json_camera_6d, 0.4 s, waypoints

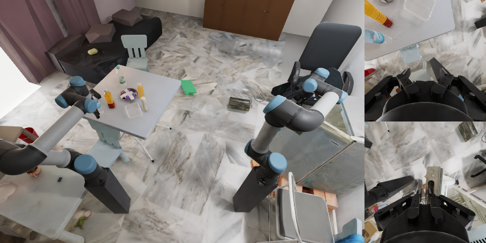R 839 -112 1402, -9 66 74, 75 -45 49, 18. L -607 -50 1332, 1 63 77, 76 50 -42, 85. Camera 2066, 0 -62 -79
{"right": {"position": [0.839, -0.112, 1.402], "rotation": [-0.657, -0.602, 0.454, 0.748, -0.447, 0.490], "gripper": 0.018}, "left": {"position": [-0.607, -0.050, 1.332], "rotation": [0.653, -0.590, 0.476, 0.758, 0.502, -0.418], "gripper": 0.085}}

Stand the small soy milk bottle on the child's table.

{"right": {"position": [0.745, -0.002, 1.311], "rotation": [-0.924, -0.312, 0.221, 0.367, -0.560, 0.742], "gripper": 0.018}, "left": {"position": [-0.607, -0.050, 1.332], "rotation": [0.653, -0.589, 0.476, 0.758, 0.501, -0.418], "gripper": 0.085}}
